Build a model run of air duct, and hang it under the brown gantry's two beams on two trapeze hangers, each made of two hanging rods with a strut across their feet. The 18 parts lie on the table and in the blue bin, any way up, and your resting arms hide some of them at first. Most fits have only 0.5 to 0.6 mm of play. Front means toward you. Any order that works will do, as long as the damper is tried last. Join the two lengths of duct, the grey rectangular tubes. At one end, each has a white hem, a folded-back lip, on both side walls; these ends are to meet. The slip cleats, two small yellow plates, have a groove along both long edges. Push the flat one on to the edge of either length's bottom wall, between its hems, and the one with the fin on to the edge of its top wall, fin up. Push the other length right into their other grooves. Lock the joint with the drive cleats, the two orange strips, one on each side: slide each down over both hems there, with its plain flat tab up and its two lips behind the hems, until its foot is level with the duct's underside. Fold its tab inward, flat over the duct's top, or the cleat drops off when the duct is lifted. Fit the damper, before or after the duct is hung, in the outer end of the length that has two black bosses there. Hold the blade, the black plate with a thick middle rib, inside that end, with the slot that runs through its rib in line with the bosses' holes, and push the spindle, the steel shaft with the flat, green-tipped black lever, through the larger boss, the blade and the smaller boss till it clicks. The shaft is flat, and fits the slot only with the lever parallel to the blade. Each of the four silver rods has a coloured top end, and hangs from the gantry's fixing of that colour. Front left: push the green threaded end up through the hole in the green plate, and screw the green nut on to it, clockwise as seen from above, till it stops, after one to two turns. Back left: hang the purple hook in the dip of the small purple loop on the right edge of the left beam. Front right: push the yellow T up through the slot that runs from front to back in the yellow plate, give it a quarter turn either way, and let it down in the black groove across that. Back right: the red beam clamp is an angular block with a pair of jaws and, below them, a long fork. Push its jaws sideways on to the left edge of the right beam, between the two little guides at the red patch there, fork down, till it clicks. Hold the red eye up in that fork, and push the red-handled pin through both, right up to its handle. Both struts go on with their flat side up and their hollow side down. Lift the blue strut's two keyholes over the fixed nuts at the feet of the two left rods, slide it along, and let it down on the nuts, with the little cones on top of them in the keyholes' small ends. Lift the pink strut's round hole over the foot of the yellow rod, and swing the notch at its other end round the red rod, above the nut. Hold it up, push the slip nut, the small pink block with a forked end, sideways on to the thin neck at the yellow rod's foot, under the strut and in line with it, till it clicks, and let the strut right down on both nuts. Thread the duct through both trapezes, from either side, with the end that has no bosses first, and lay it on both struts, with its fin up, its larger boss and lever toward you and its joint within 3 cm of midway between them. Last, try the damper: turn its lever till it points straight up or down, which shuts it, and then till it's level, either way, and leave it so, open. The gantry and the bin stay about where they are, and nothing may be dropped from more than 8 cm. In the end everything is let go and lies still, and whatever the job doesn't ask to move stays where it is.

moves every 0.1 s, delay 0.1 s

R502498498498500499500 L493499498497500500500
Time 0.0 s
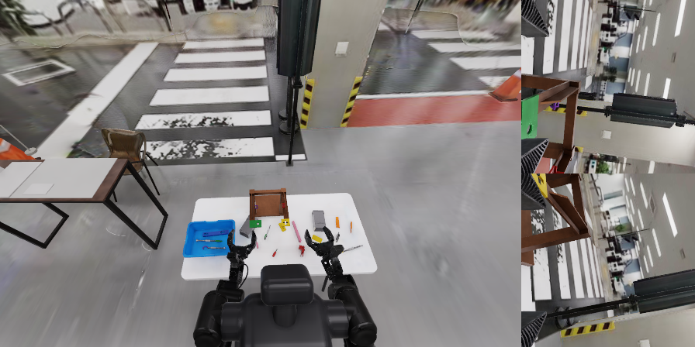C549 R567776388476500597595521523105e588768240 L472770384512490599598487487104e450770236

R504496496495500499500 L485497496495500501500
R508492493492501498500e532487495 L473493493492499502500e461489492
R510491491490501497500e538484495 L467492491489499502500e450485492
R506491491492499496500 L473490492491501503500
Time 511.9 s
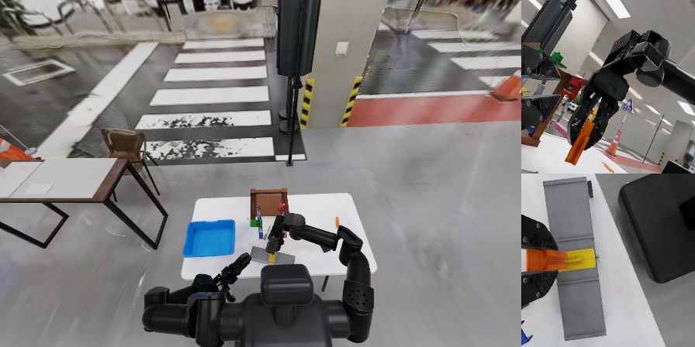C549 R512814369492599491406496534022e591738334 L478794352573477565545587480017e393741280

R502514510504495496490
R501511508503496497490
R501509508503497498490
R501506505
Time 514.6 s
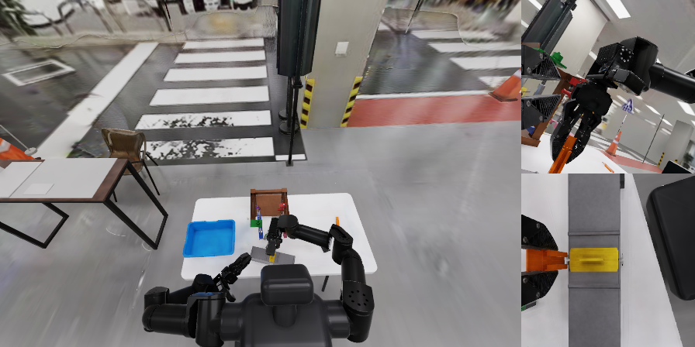C549 R513825375499600499403500525022e584738336 L478794352573477565545587480017e393741280

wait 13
R500501499
R500502499
hold
R500502500
R500502500
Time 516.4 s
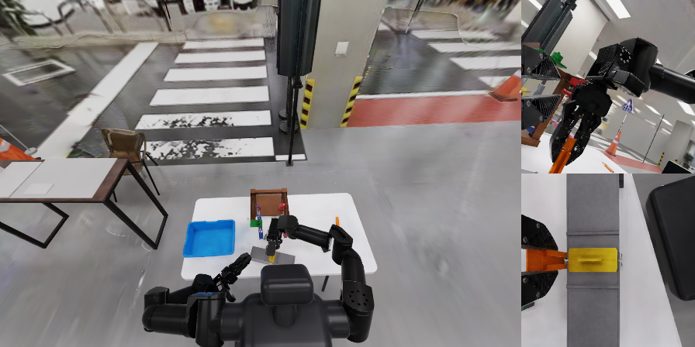C549 R513825375499600499403499525022e584738336 L478794352573477565545587480017e393741280

R500503500
R500503500
R500503500
R500505500
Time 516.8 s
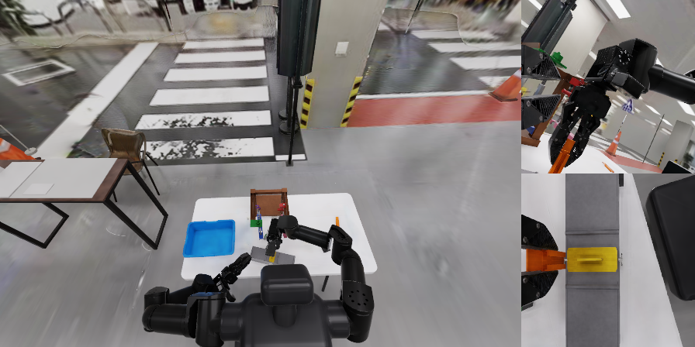C549 R513826375499600499403500525022e584739336 L478794352573477565545587480017e393741280

R500506500
R501507500
R500507500
R500506500
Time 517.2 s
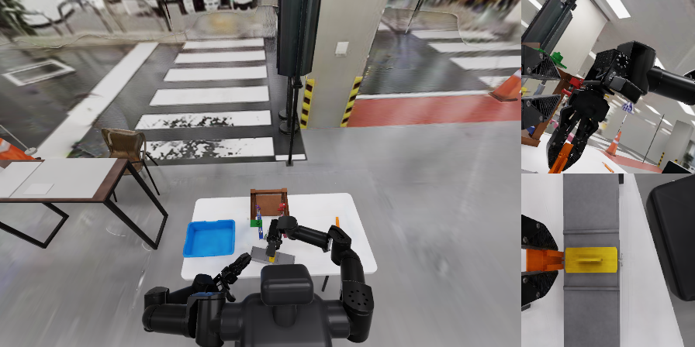C549 R513829375499600499403500525022e583739336 L478794352573477565545587480017e393741280

R500506500
R500507500
R500506500
R500506500
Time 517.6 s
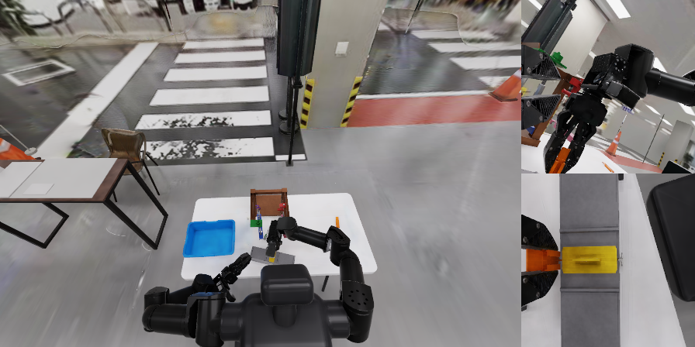C549 R512831375499600499403500525022e582740335 L478794352573477565545587480017e393741280

R500507500
R501506499
R501506499
R500507500
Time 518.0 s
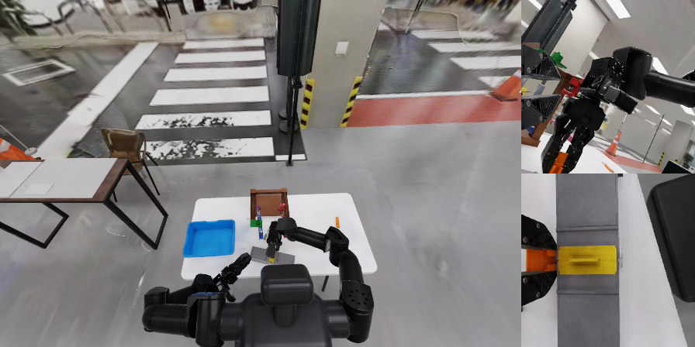C549 R513834375499600499403499525022e581741335 L478794352573477565545587480017e393741280

R500506500
R500506500
R501507500
R501507500
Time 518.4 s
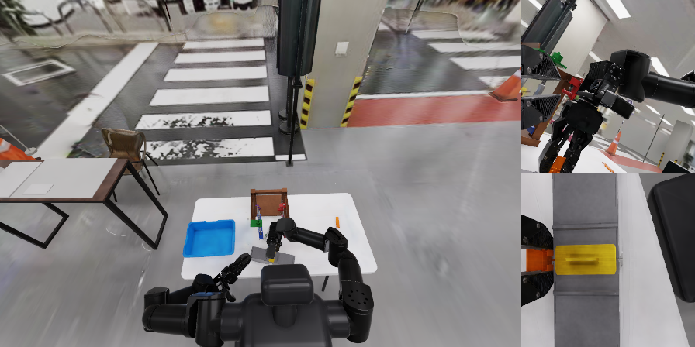C549 R512836375499600499403499525022e580741335 L478794352573477565545587480017e393741280

R501505500
R500504499
R500504499
R500503499
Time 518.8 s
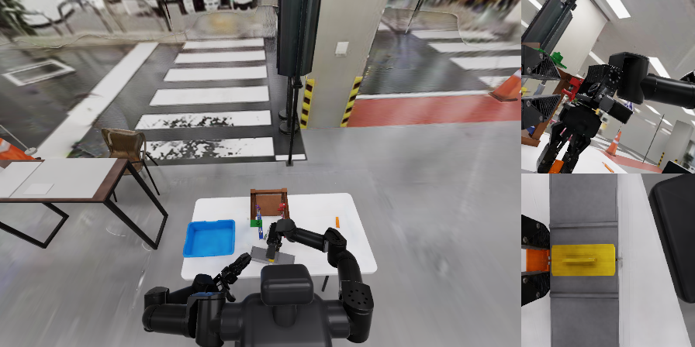C549 R512838375499600499403499525022e579742335 L478794352573477565545587480017e393741280

hold
hold
hold
R500501500500499500514
R500500500500500500508
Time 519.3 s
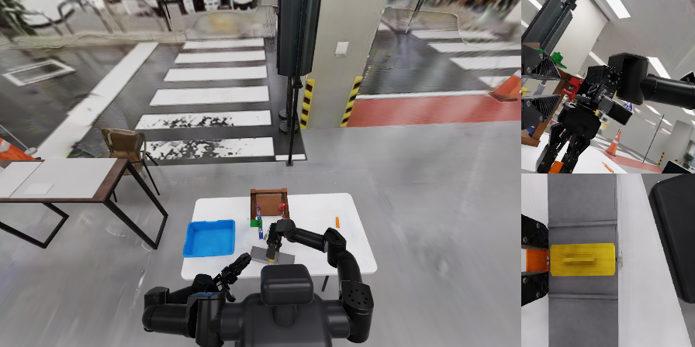C549 R512838375499600499403499524023e579742335 L478794352573477565545587480017e393741280

R500500500501500500506
hold
hold
hold
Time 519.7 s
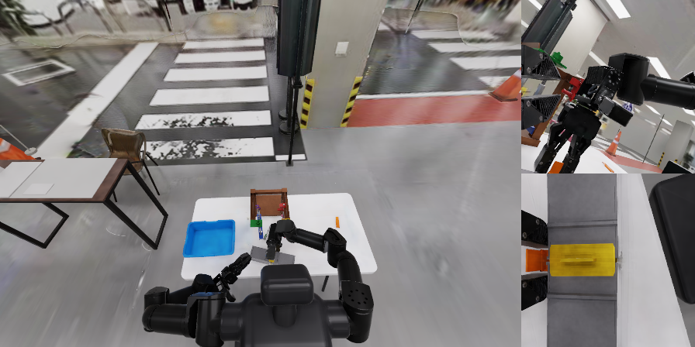C549 R512839375499600499403499524029e579742335 L478794352573477565545587480017e393741280

R501496502
R501492504
R502483508
R502477511
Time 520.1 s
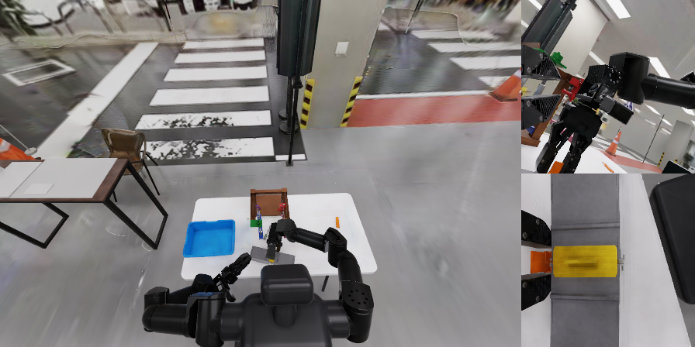C549 R513836376499600499403500524029e581741335 L478794352573477565545587480017e393741280

R502473509
R501472503500501501500
R503476495501505504500
R506480490502508506500
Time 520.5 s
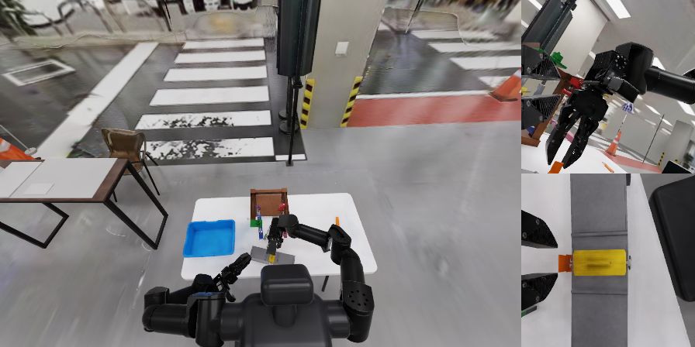C549 R514826378497600500404497527029e587739335 L478794352573477565545587480017e393741280

R510487483502512508500
R510491480502514510500
R512493479502515511500
R513492479502515511500
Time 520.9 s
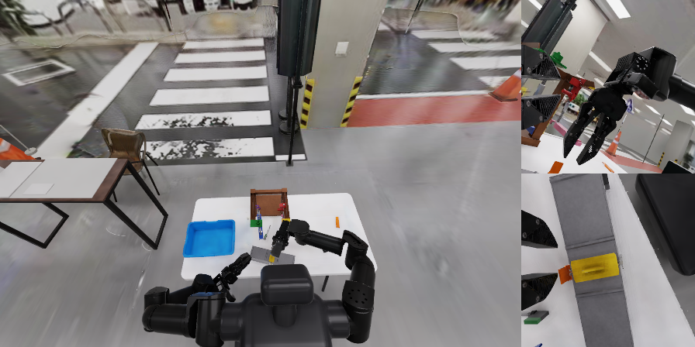C549 R519822372487599504411486543029e600740329 L478794352573477565545587480017e393741280

R515494484502515511511
R517496490502515511511
R521499499502516510508
R523501504502516510500
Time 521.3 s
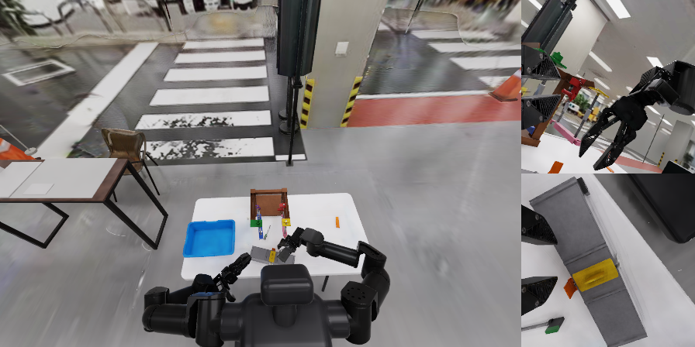C549 R527820368472595512428470563039e616742316 L478794352573477565545587480017e393741280

R525503508502516510500
R527504509502516510500
R527504510502516510500
R527504511501516510500
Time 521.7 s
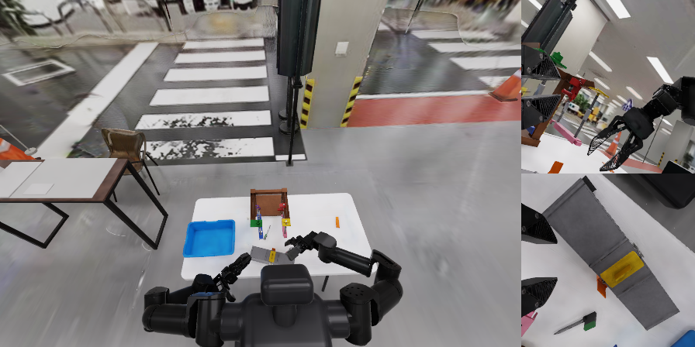C549 R535821372463590522447460575039e624741307 L478794352573477565545587480017e393741280

R528504511501516510500
R529505512502517510500e513498476
R530506511502517509500e511499477
R529506510502516509500
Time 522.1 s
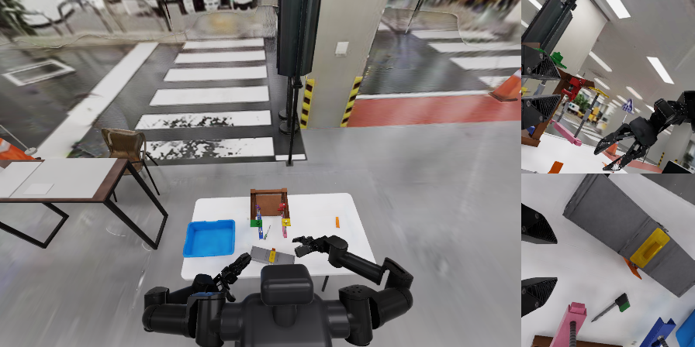C549 R546822377455583533473452583039e630739298 L478794352573477565545587480017e393741280

R530505512502516509500
R529505511502516510500
R529505511502516510500
R530506511501516509500
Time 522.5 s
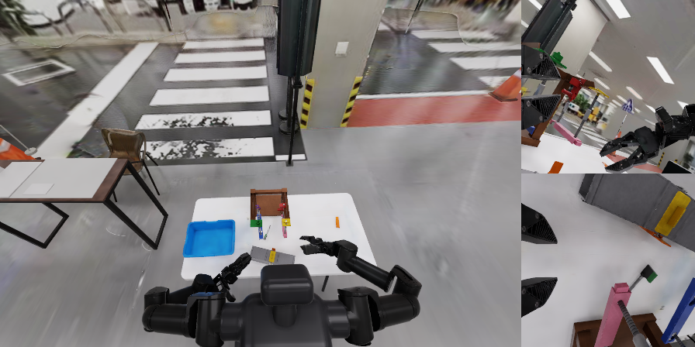C549 R556824382452575547500447585039e633738291 L478794352573477565545587480017e393741280

R530506511501517509500
R529505511502516510500
R529506510502516510500
R531507511502516509500
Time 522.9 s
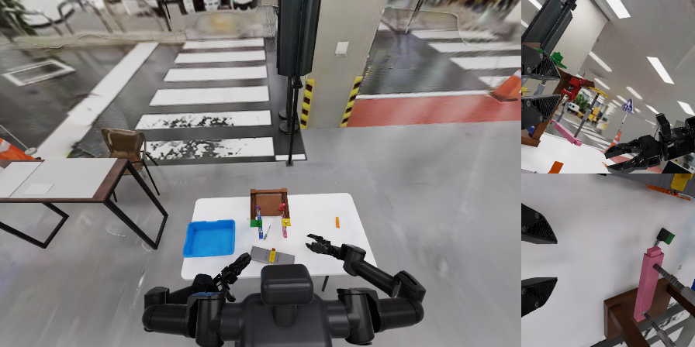C549 R567825387454566559528447580039e635737287 L478794352573477565545587480017e393741280

R529506511502516509500
R528506511502516510500
R527505511502516510500
R529506511501516510500
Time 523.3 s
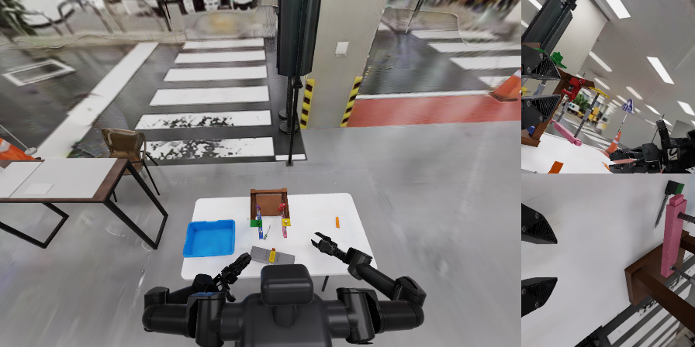C549 R578827392460558571553451569039e634740284 L478794352573477565545587480017e393741280

R528505511502516510500
R529505512502516510500e491516491
R528506511502516510500e490517491
R529505511502517510500
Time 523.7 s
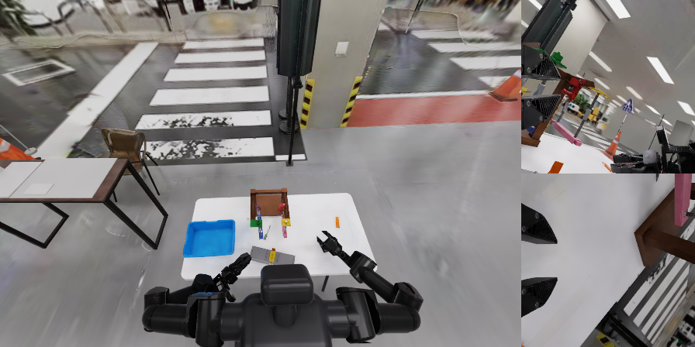C549 R589829397470551581574459553039e631744281 L478794352573477565545587480017e393741280

R529505511502517510500
R528504512502516510500
R528505511502516510500
R529504512502516510500
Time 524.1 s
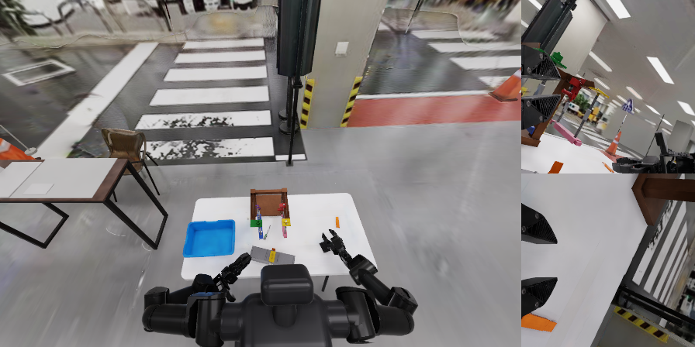C549 R602831403484544588591472530039e627751280 L478794352573477565545587480017e393741280

R528505511502516510500
R529504512502517510500
R527503512502516509500
R524501511503513508500
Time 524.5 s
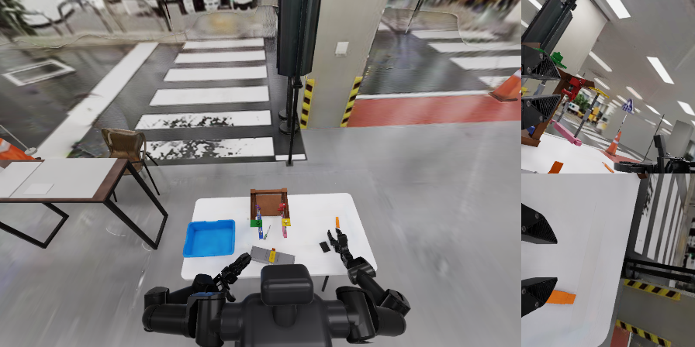C549 R612833406497541591598484510039e622756280 L478794352573477565545587480017e393741280

R518501509502510506500
R515502507501508505500
R513500507501507505500
R511500505501506504500
